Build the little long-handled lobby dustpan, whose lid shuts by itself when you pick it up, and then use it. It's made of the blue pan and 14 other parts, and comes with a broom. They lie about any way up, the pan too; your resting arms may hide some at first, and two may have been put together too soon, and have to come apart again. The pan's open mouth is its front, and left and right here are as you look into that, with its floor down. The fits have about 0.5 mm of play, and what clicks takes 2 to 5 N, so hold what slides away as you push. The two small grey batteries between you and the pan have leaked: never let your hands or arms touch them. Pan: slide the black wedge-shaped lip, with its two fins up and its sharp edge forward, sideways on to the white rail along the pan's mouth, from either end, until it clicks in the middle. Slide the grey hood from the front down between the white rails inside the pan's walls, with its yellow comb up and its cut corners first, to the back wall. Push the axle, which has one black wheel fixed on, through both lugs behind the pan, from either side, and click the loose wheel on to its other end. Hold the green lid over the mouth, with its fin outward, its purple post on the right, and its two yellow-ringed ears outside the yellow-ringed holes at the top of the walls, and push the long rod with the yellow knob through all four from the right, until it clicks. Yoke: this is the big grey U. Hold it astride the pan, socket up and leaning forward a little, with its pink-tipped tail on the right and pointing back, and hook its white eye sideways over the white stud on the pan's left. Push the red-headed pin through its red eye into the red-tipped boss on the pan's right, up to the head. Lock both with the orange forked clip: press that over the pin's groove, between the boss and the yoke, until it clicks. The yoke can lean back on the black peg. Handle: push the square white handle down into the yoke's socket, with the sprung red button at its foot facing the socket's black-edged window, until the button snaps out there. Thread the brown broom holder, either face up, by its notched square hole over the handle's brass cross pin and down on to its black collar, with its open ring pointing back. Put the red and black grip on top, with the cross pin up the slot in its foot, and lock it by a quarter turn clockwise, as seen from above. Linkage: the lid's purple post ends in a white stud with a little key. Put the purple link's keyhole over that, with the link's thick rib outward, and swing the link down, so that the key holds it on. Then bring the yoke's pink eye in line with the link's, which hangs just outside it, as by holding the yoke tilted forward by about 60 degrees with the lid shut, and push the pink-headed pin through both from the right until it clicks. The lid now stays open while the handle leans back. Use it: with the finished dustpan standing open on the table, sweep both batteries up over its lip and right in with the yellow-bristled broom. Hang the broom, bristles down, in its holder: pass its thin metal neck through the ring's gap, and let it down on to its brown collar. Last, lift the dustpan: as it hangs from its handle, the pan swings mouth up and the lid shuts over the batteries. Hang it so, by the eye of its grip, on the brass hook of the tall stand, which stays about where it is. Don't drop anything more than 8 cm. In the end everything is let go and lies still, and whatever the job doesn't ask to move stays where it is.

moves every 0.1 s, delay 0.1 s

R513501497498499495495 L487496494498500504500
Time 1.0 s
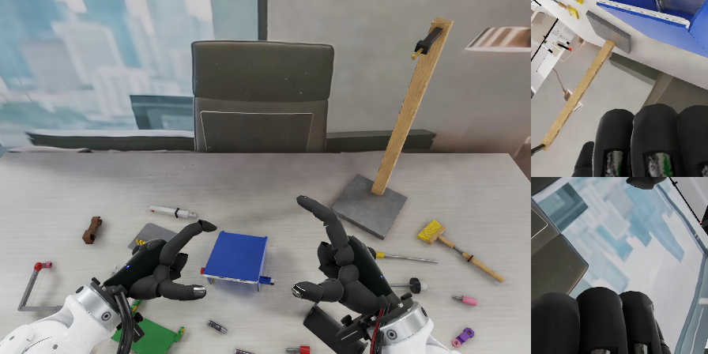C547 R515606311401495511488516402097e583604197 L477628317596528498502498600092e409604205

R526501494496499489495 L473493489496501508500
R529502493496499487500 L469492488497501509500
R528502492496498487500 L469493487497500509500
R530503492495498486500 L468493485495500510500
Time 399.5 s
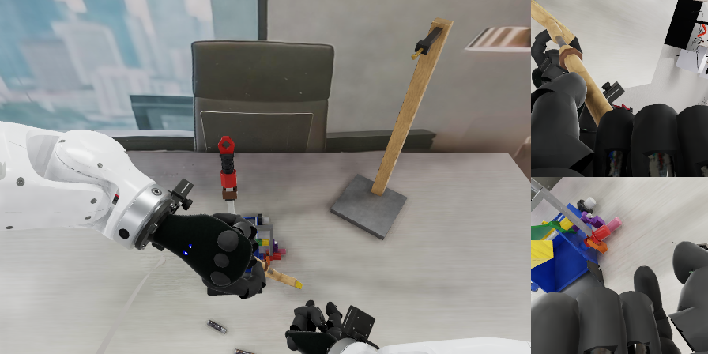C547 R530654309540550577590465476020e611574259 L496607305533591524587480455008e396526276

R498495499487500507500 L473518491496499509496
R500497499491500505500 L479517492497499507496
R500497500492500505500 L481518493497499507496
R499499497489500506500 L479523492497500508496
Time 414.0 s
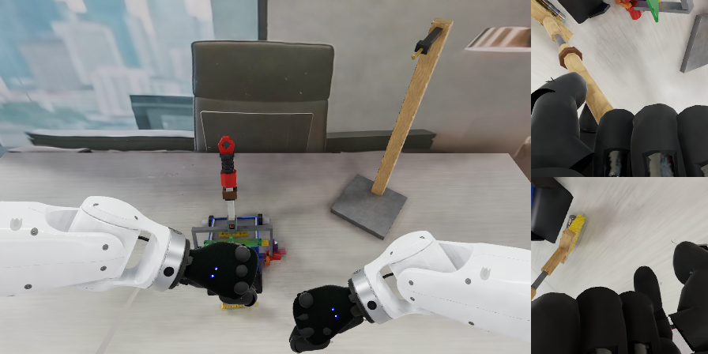C547 R524653299500600500600500499021e613567261 L491633310500599515599498511007e390549273

hold
hold
L497500504501505499496
L493500507502510499496
L493504506509506501496
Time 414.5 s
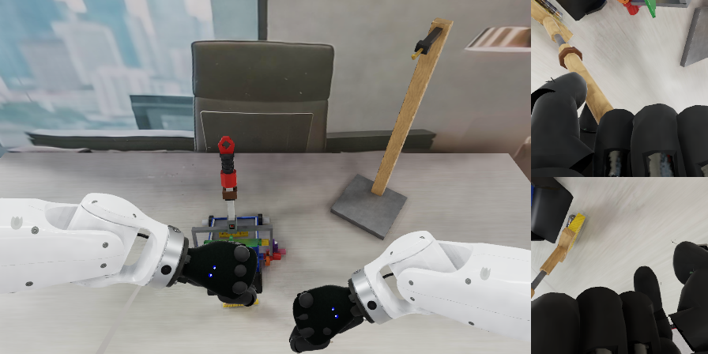C547 R524653299500600500600500499021e613567261 L490633311503599516600497505007e390548273

L497506503515501501496
L500503501509500500496
L500501504503500500496
L499498511
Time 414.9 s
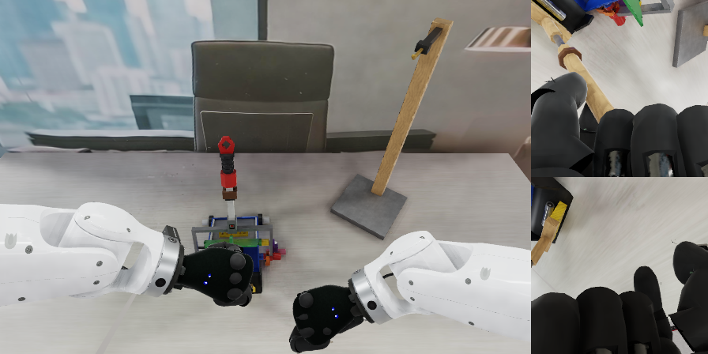C547 R524653299500600500600500499021e613567261 L489634313502596529600497502007e389548272

L500497513
L500497513
L500497513e502503502
L500496513498500500496e503504503
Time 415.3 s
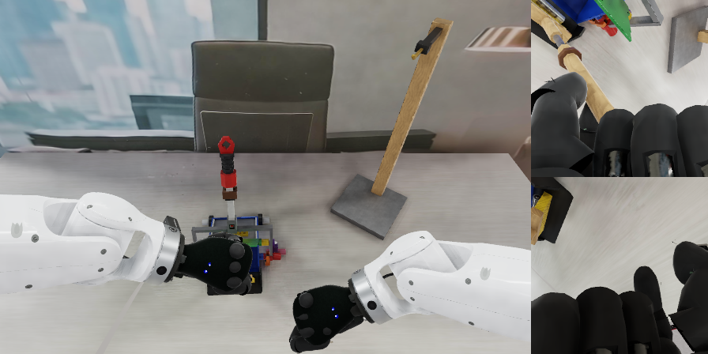C547 R524653299500600500600500499021e613567261 L489633318502595531600497502007e390548274

L501497513
L501501512501500500496
L500504510504500500496
L500508507507500500496
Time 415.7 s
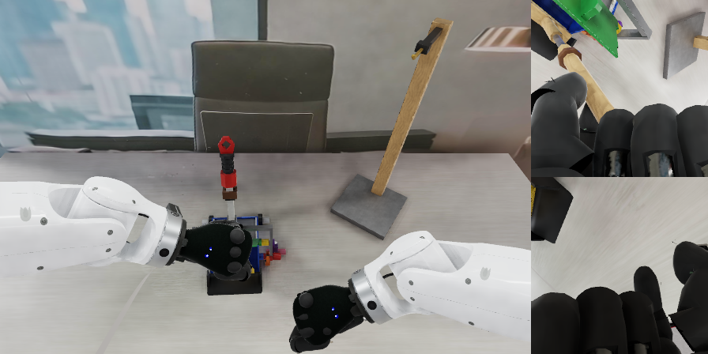C547 R524653299500600500600500499021e613567261 L489632323502595531600497502007e391549275

L500511504509500500496
L500505494504500500496
L500497486
L500489482494500500496
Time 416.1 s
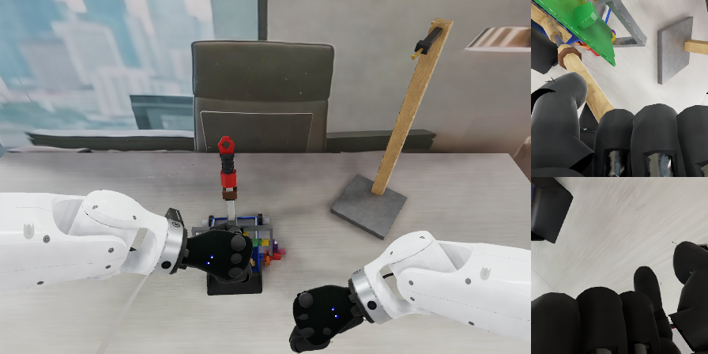C547 R524653299500600500600500499021e613567261 L489634323502592539600497501007e391550274

L500485480490500500496
L501481481489500499496
L500480481489500499496
L500488490494500500496
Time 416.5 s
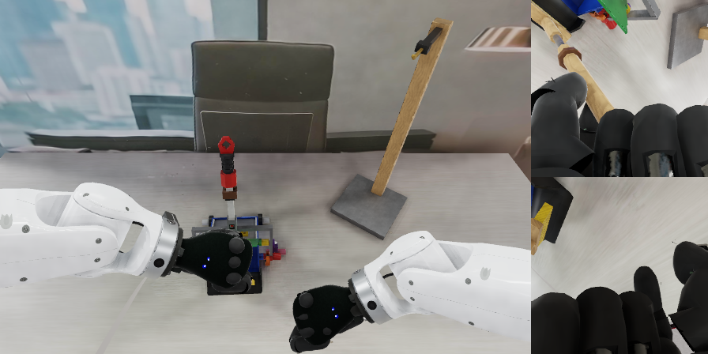C547 R524653299500600500600500499021e613567261 L489629315502597524600497502007e389548272

L500495498e498503497
Le498505498
hold
hold
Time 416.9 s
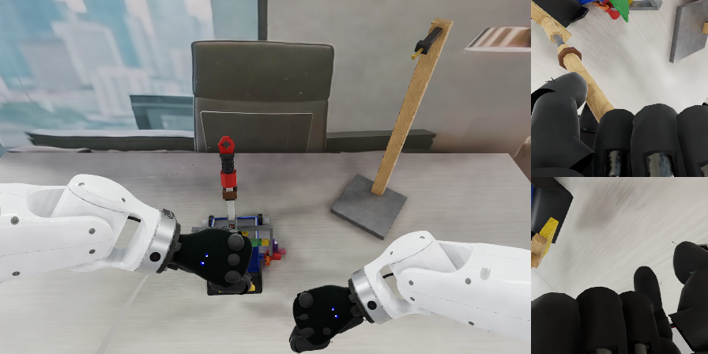C547 R524653299500600500600500499021e613567261 L489626313502598521600497502007e388548271

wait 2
R499494504494504502500
R498488508488509505500
R498485513487511506500 L505497495504501493496
R498486513487511505500 L509494490508502487496
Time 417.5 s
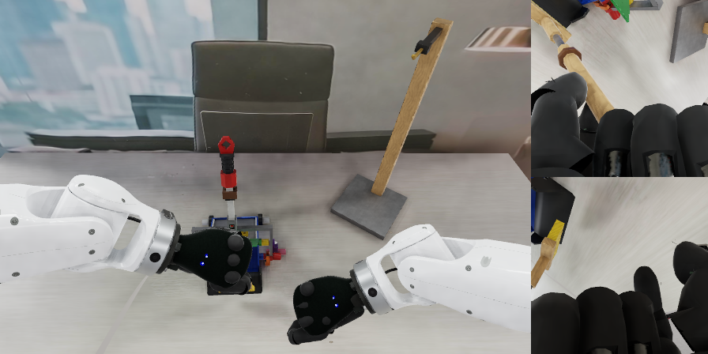C547 R523650300494599488599504490021e613567262 L490626313504597523600495502007e387548270

R498486512487511505500 L509495485507503485496
R498487511487510505500 L509497485507503485496
R499489511486510505500 L508503486507502485496
R498490511486511505500 L508508485507502486496
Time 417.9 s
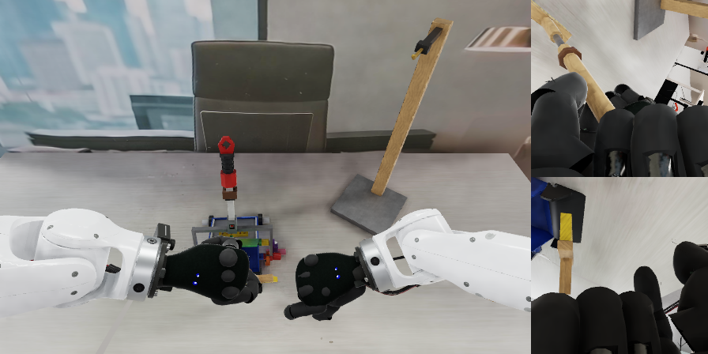C547 R522644304483594469596508473021e612567263 L494623309526590536597474495007e384552265

R498493511487511505500 L508515484507502486496
R498495509487511506500 L509520485507502485496
R498497508487510505500 L508524485506503487496
R499499507489508504500 L507522487505503489496
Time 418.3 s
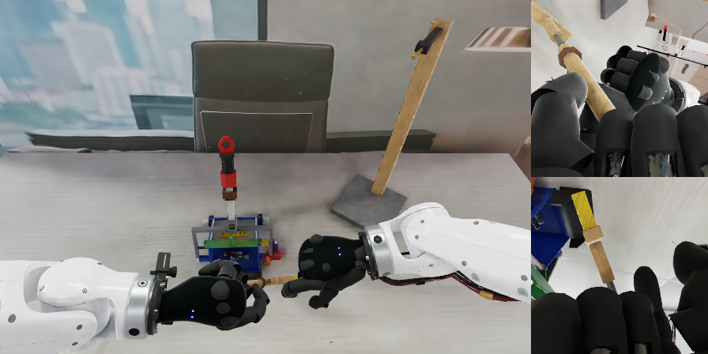C547 R520640309469584455589509456021e611568264 L498628304545577546589455488007e385559263

R499500506491506503500 L506518490504502491496e508523500
R498501506489508504500 L504511494501501496496e504515498
R497501508487510505500 L501504498
R498504507488509505500
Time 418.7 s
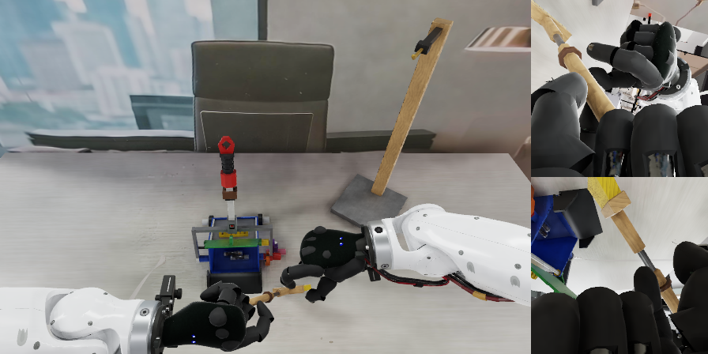C547 R519639312458574447583506444021e609570265 L499634301553570548584448484007e387566264

R499504506489508504500
R499504503490506503500e497500505
R499503503491506503500e497499506
R498502506490507503500
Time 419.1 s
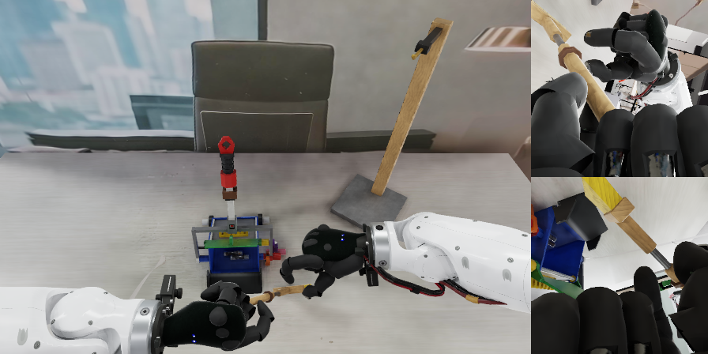C547 R519640314447562441575501434021e608572266 L500633301553570548584448483007e387566264

R499502506491507503500
R499502502496503502500
R500503499
R500502499
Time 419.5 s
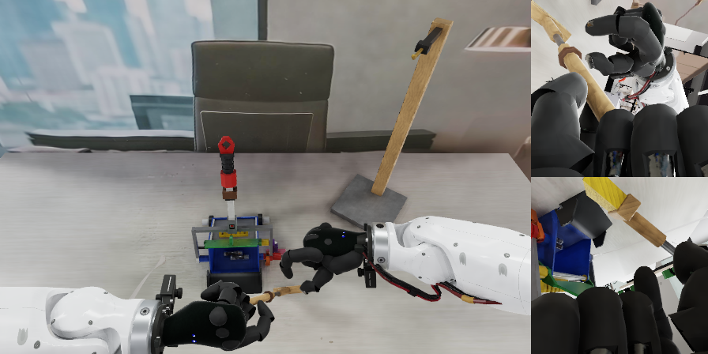C547 R518640317441554440570498429021e607572267 L500633301553570548583447483007e387566264

hold
hold
hold
R494507499
R489512499
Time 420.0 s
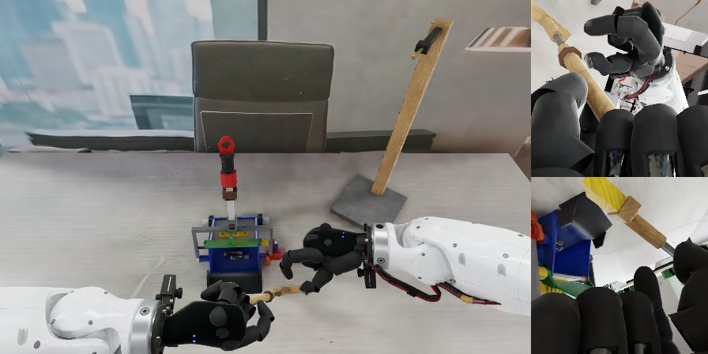C547 R518641317441554440570498429021e606573267 L500633301553570548583447483007e387566264

R487513498499501500500
R491509499
R494507499
R495507499
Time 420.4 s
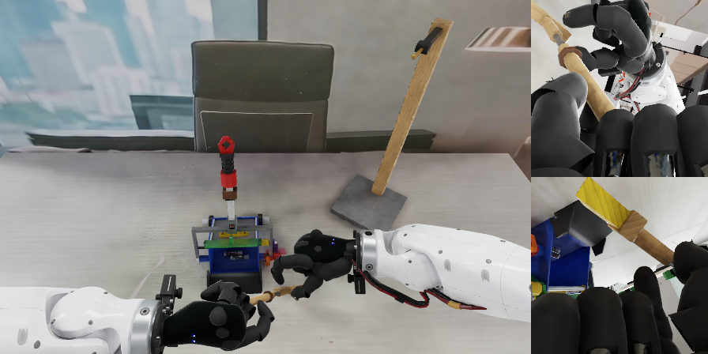C547 R514645316441554440570497428021e604575268 L500633301553570548583447483007e387566264

R495507498
R496505498
R497505498
R498506498
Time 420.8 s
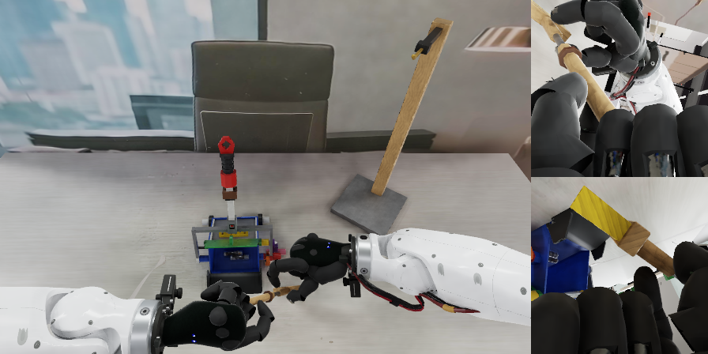C547 R512647315441554440570498428021e603577269 L500633301553570548583447483007e387566264

R497507497
R498505499500500500477
R499502500500500500477
R501501500500500500493
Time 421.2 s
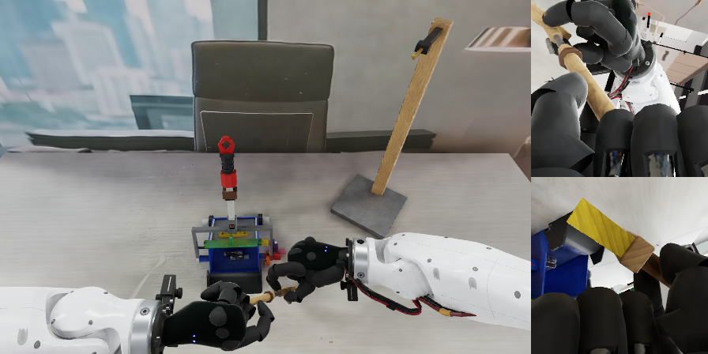C547 R511649315440554440570498428010e602578269 L500633301553570548583447483007e387566264

R501501500500500500493
R501501500500500500493
hold
hold
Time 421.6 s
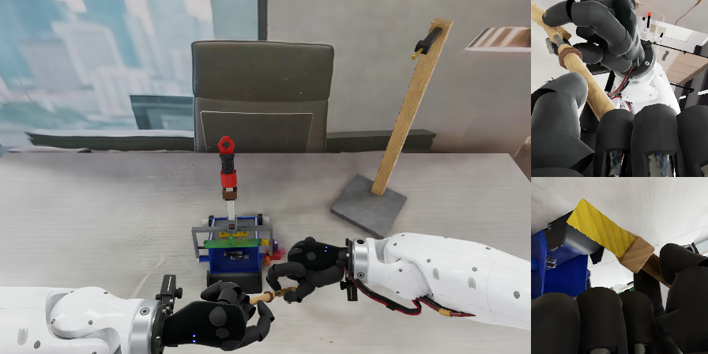C547 R511649315440553440570498429010e602578269 L500633301553570548583448483007e387566264

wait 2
L501500500500500500516
L501500501500500500516
L501499502499500501510
L501498503498500502500
L501497504498500503500
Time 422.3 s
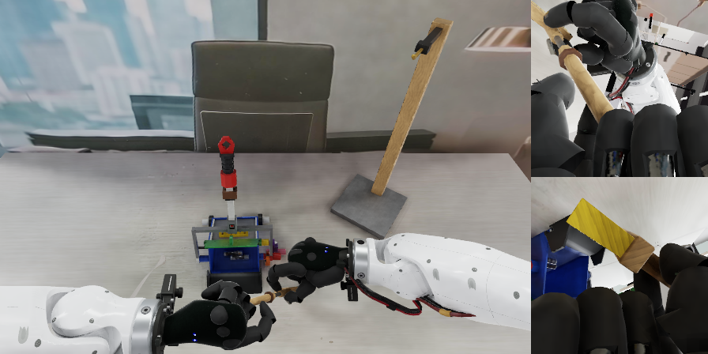C547 R511649315441554440570498429010e602578269 L500634301553571547584448484016e387566264

L501497504498500503500
L500497503
L500498501
hold
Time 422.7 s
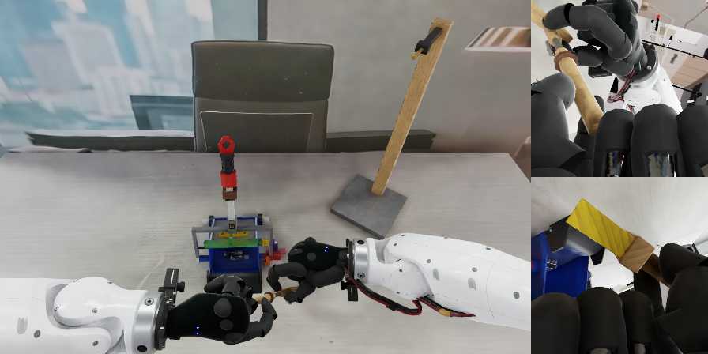C547 R511649315441554440570498429010e602578269 L500633302551574545585450485017e387565265

hold
hold
L500500501500500500482
L500500501500500500482
L500500500500500500494
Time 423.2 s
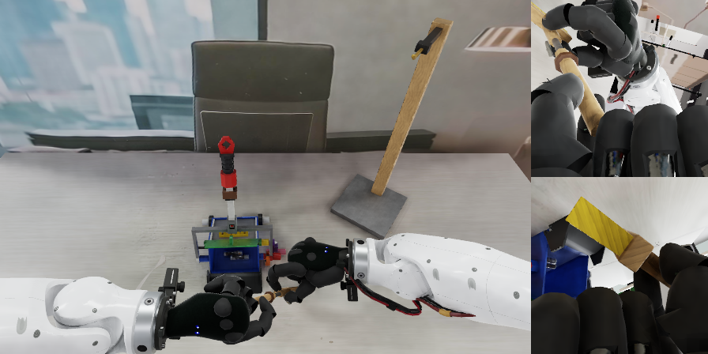C547 R511649314440553440570498429010e602578269 L500633302550574545586450485010e387565265

L500500500500500500494
L500500500500500500494
hold
R501500501500500500514
R502501502500500500507
R501501501500500500512
R500500501500501500510
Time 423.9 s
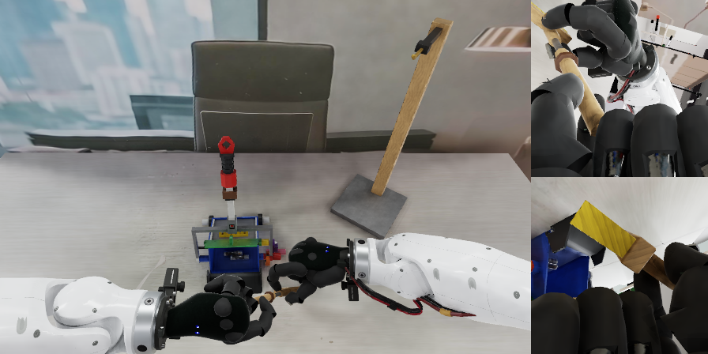C547 R512649315440553440570498429015e602578269 L500633302550574545586450485010e387565265

R499500500500500500505
hold
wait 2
R502494502
R504489504
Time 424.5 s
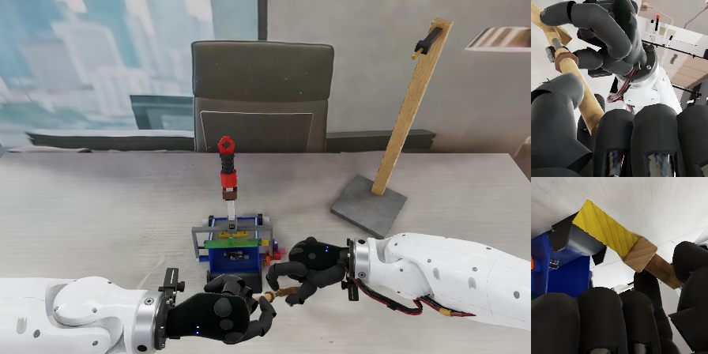C547 R512649315440553440570497428021e602577269 L500633302550574545586450485010e387565265

R509477510
R514468514
R510477512
R505491506
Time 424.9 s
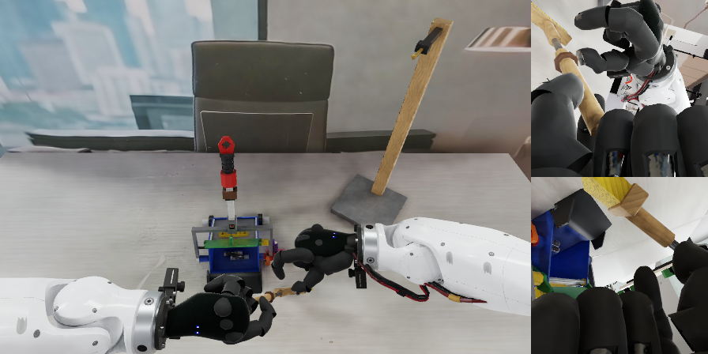C547 R515641318440553440570497429021e605574269 L500633302550574545586450485010e387564265

hold
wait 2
R497493508505503500500 L486495501496497502494
R494487518509506501500 L471490502492494504494
R492482522510506502500 L466487503492493505494
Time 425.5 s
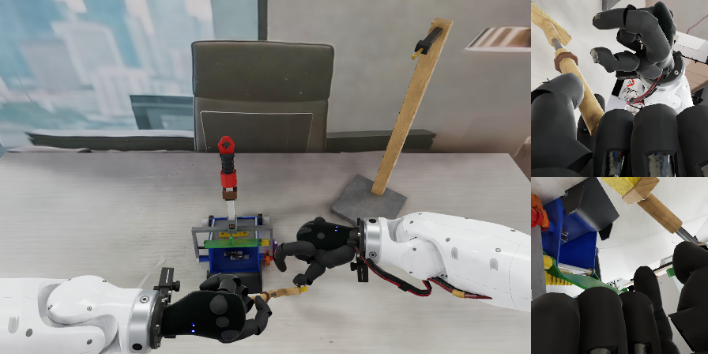C547 R515639321439556444568501427021e606572268 L496632303548577543587452490010e385563262

R492482522510506502500 L466486503492493505494
R491481522510506502500 L466486503492493504494
R492482521510506502500 L466486504492493504494
R492482522511506502500 L467486507492492504494
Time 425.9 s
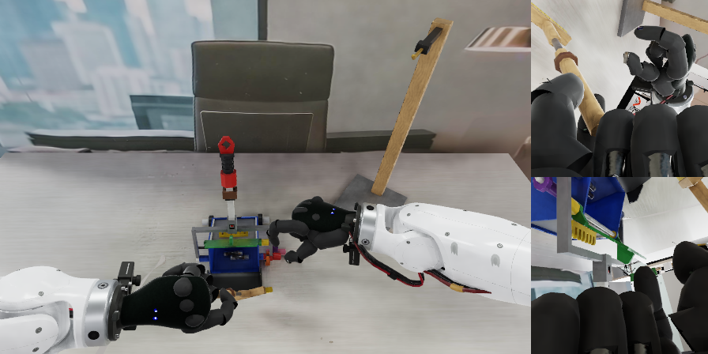C547 R511632330433561458561513422021e606572268 L482627303538585537590458505010e378555251

R491481523511507501500 L468484511492491504494
R491482521510506501500 L471486510493493504494
R490481520510505502500 L472486514493493504494
R490481523511506502500 L472486519493492504494
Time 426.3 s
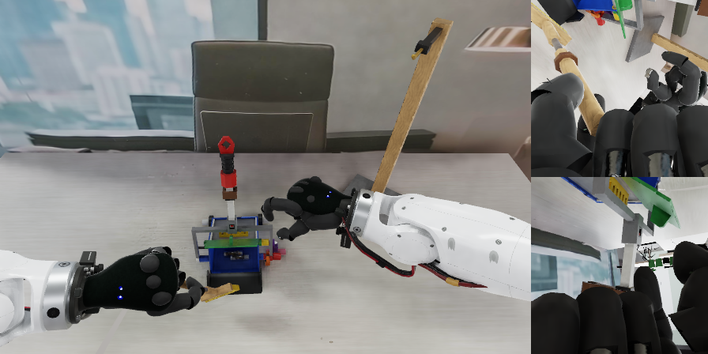C547 R508625339429565474553526419021e605572269 L470623306529592528591465521010e374550241

R490482521510506502500 L474486520494492503494
R489482520510506502500 L476487523494492503494
R489482521510506502500 L476488527494491503494
R489483520510505502500 L477488528495491503494
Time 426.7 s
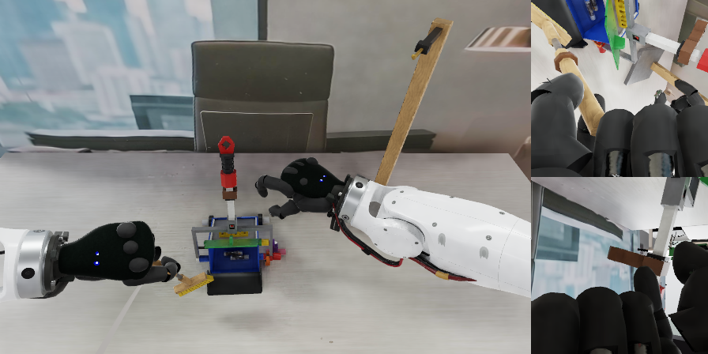C547 R505618348426566491544539419021e604572271 L460618314522595520589472535010e373548237

R494490511506503501500 L478489528494492503494
R498496503 L479488530494492503494
L481488530495492503494
L484489532494492503494
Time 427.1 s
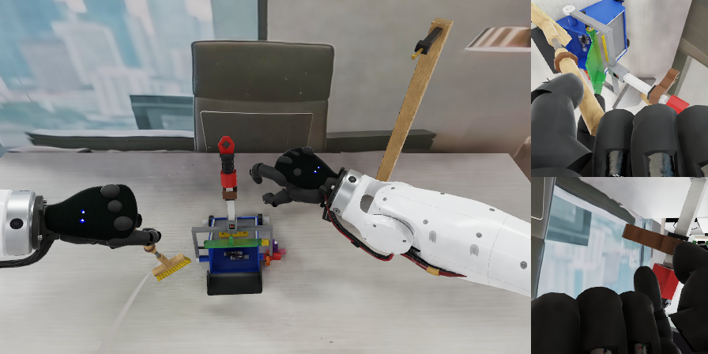C547 R503615351425566498541545421021e602573272 L451614324516598513585480548010e374547240

L486489534493492503494
L490490530495494503494e505506517
L495491531496494502494e507508520
L499493534494493501494
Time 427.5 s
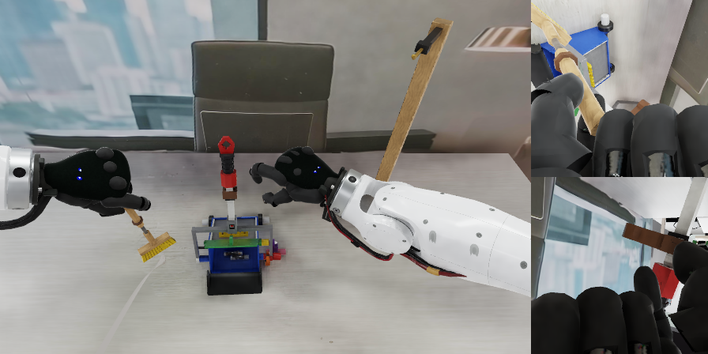C547 R503615351425566498541545421021e602573272 L445610337511599505580488559010e376547247

L499495529495495502494
L504493530496495502494
L508494533495494501494
L510494531497496501494
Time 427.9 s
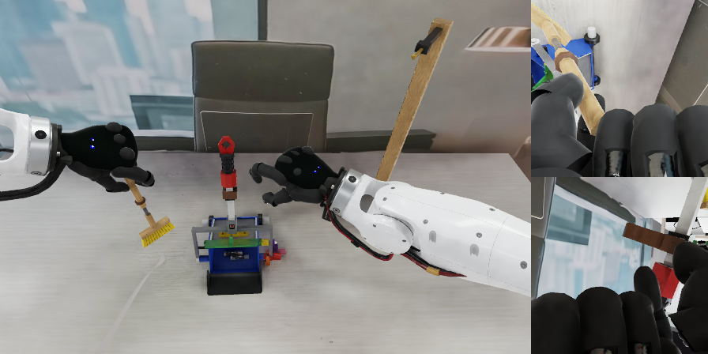C547 R503615351425566498541545421021e602573272 L445609349509600497574496567010e380549257

L512495531497497502494
L515496532496496501494
L518496533497496501494
L520497531496497501494
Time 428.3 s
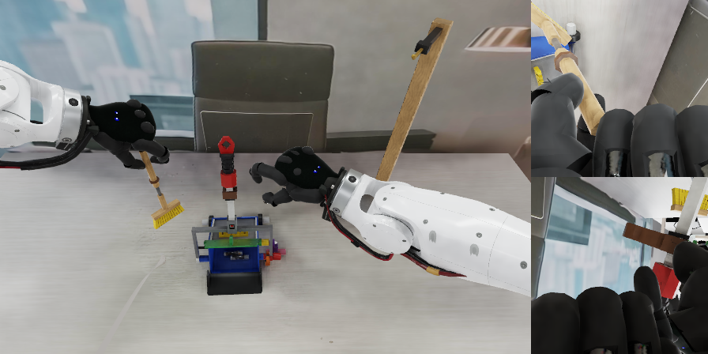C547 R503615351425566498541545421021e602573272 L450607361508599491570501571010e387549270

L523497530496497501494
L521497527497498501494
L525498521496499501494
L531499517495499502494
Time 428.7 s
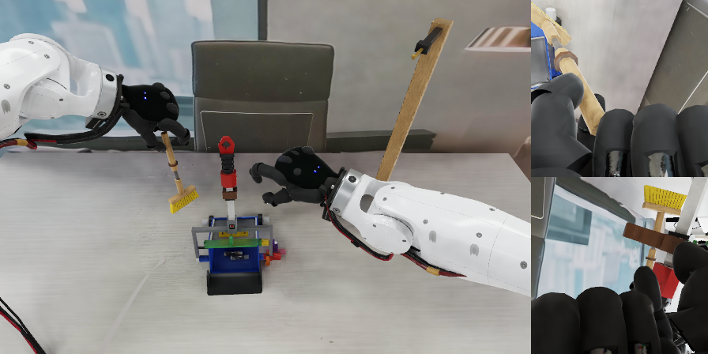C547 R503615351425566498541545421021e602573272 L458607372507599486567506574010e398548281

L528499512497500502494
L529500506497501501494
L531502502496502501494
L534502500496503501494
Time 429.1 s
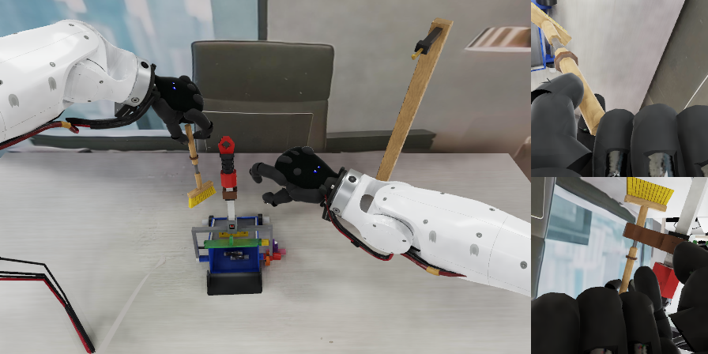C547 R503615351425566498541545421021e602573272 L469607376505598480567512573010e409548289

L521501500
L515501499499501501494
L515502499498501501494
L518501498
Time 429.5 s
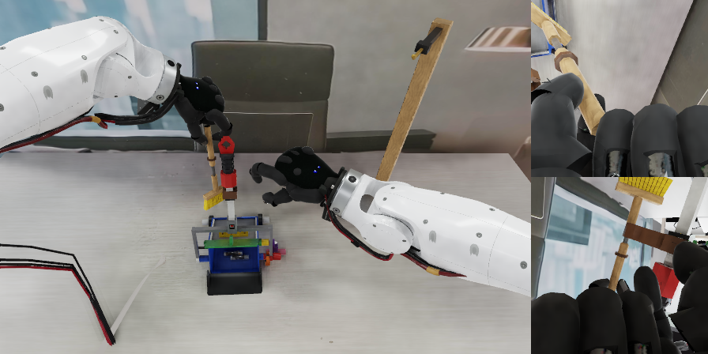C547 R503615351425566498541545421021e602573272 L478607376504597476568515571010e416548292

L515501499498501501494
L511501499
L510500499
L508500500499501500494
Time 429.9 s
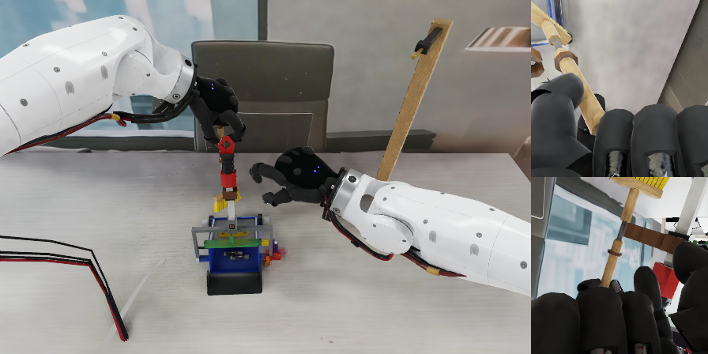C547 R503615351425566498541545421021e602573272 L483608376503596474569517570010e420548294

L508500500
L508500500
L507501499499501501494
L504501499
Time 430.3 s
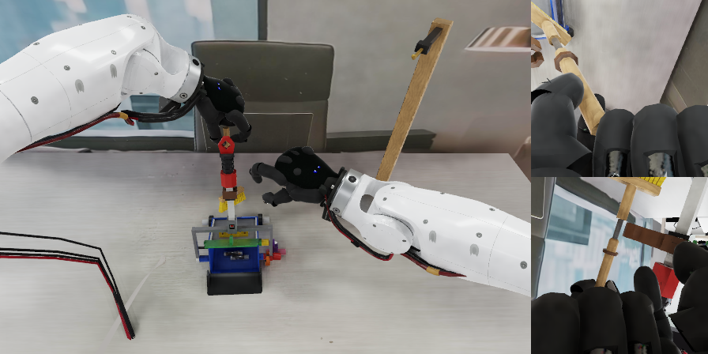C547 R503615351425566498541545421021e602573272 L486608375502596473570518569010e423548295

L502500500
hold
hold
hold
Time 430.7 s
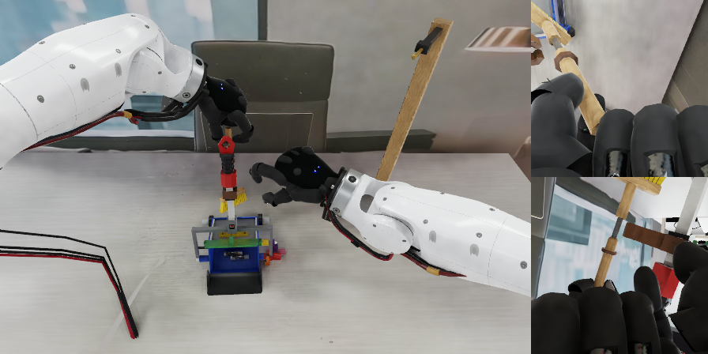C547 R503615351425566498541545421021e602573272 L487608375501596472570519569010e424548295

hold
L501500498
L500500495501499500494
L500499494
L499499494
L500498495
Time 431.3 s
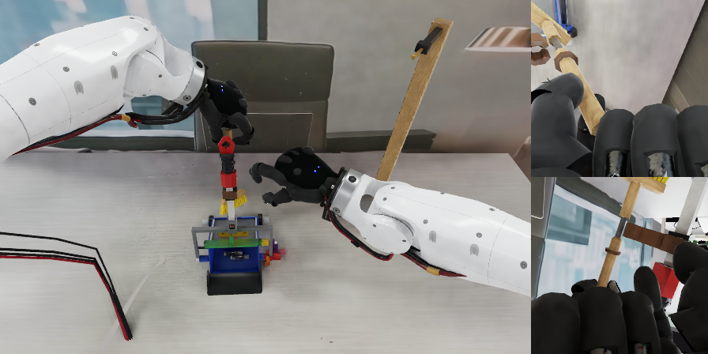C547 R503615351425566498541545421021e602573272 L487608374501596473570519569010e421548294

L500498495
L499498495
L499498495
L500498495
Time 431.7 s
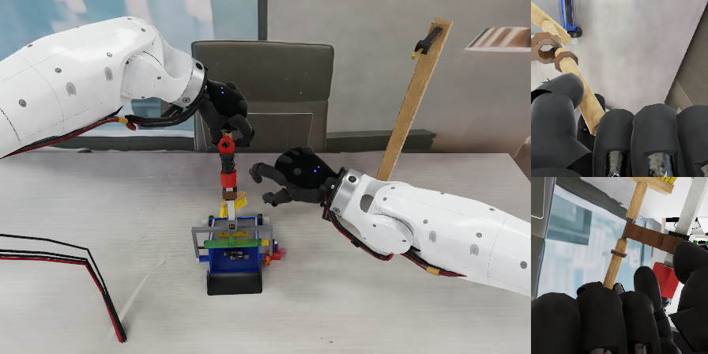C547 R503615351425566498541545421021e602573272 L487608371501596473570519569010e419548293

L500497495
L500498497
hold
hold
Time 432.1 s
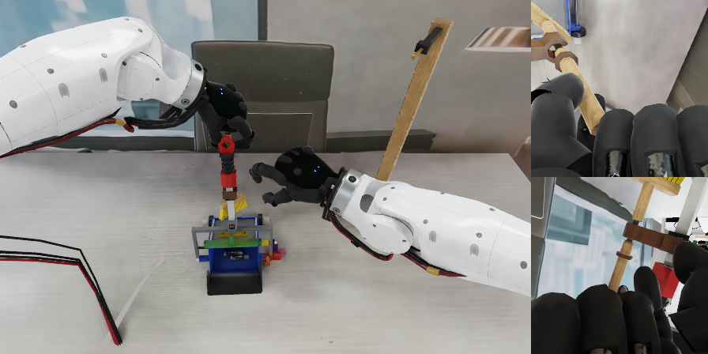C547 R503615351425566498541545421021e602573272 L487607370501596473570519569010e417547293

hold
L500499499
L500500497
L500503497
L500506497
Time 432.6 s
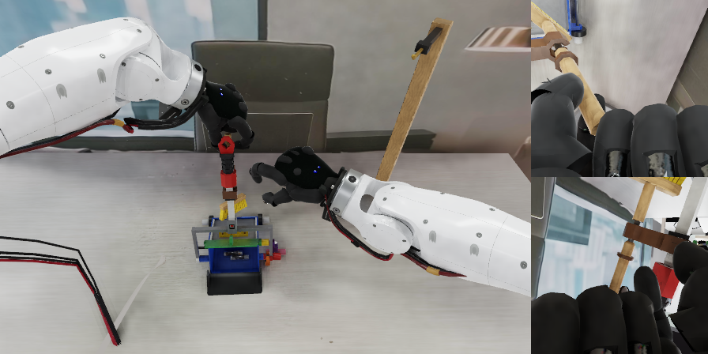C547 R503615351425566498541545421021e602573272 L487607369501596473570518569010e417548292

L500508497
L500509497
L499509497
L499509497
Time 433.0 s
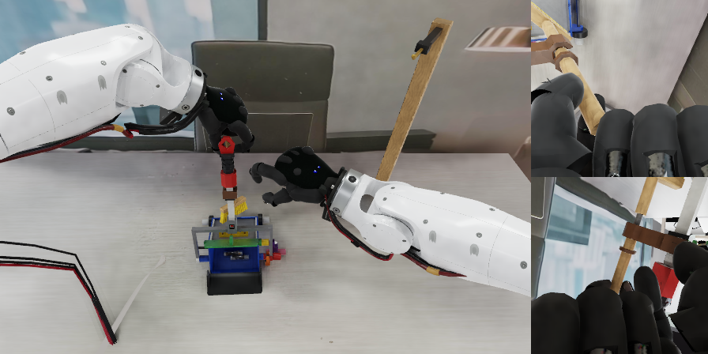C547 R503615351425566498541545421021e602573272 L487609369502596473570518570010e416548292

L500506498
L500503499
hold
L500502499
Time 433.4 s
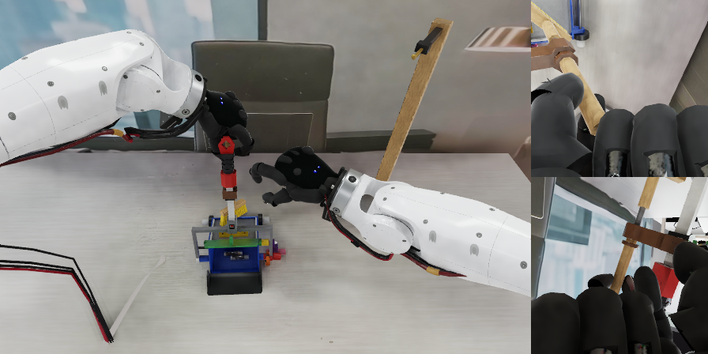C547 R503615351425566498541545421021e602573272 L487611368502596473570518570010e416549292

L500502499
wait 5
L500501500
L500502499
L499501500500500499514
L499500502500500499508
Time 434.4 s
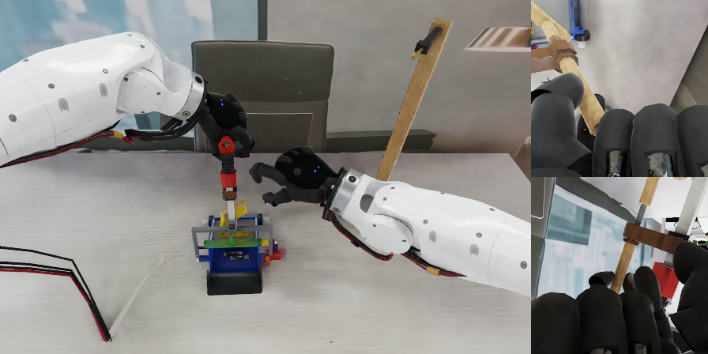C547 R503615351425566498541545421021e602573272 L487611368502596473570518570010e415549292

L499500502500500500514
L499500501500500500510
L501500500500500500505
hold
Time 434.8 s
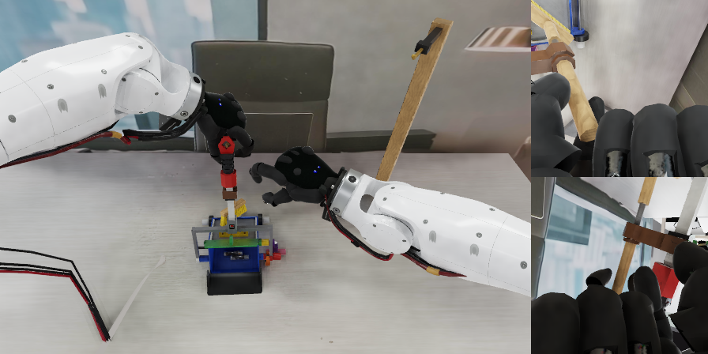C547 R503615351425566498541545421021e602573272 L487611368502596473569518570021e415549292

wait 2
L499494502
L498489505
L493477514
L489469520
